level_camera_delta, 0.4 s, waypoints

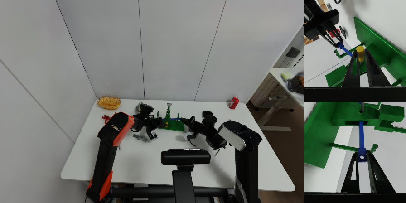R 189 690 521, -75 18 64, -21 -98 4, 14. L 79 707 490, 88 46 12, -47 86 21, 11. Camera 773, 0 71 70, 100 1 0

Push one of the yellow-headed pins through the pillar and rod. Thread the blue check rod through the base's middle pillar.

R500500500500500500486 L504501508499500501489
